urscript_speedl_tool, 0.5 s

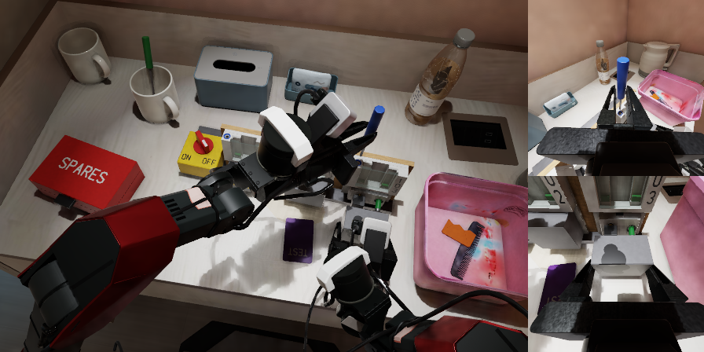R 177 656 264, 22 45 87, 97 0 -24, 75. L 154 465 348, 85 13 52, 52 4 -85, 14. Camera 692, 0 86 51, 100 0 0

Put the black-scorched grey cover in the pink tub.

speedl(in_tool([0.085, 0.014, -0.042, 0.00, -0.01, 0.00]), a=5) # right
rq_move(169) # right
speedl(in_tool([0.000, 0.000, 0.000, 0.01, 0.01, 0.00]), a=5) # left
rq_move(255) # left
